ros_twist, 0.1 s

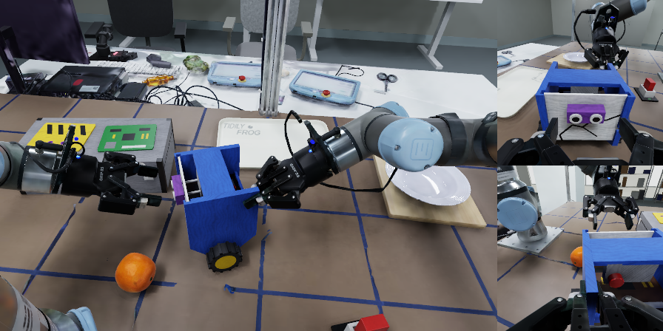R 406 35 179, -31 83 -46, 94 35 -1, 13. L 412 217 190, 31 -86 -40, -94 -35 3, 80. Camera -30 24 642, 76 3 -65, 7 -100 4

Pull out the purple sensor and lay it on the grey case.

right_twist: {linear: {x: 0.000, y: 0.000, z: 0.000}, angular: {x: 0.00, y: 0.00, z: 0.00}}
right_gripper: {position: 0.000}
left_twist: {linear: {x: 0.000, y: 0.000, z: 0.000}, angular: {x: 0.02, y: 0.02, z: 0.03}}
left_gripper: {position: 0.080}
